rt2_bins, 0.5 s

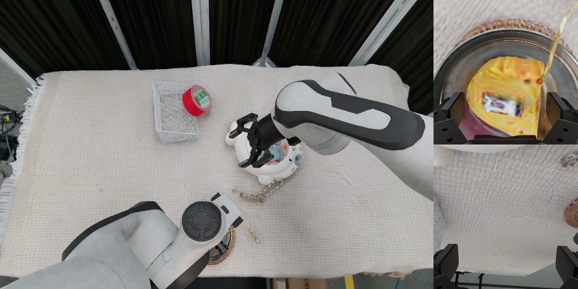R 498 -21 143, -27 67 -70, -93 -37 0, 85. L 272 39 54, 0 0 -100, -68 -73 0, 71. Camera 224 6 850, 38 4 -93, 9 -100 -1

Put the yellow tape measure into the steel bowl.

0 128 128 128 128 128 128 1 128 128 158 128 128 128 37
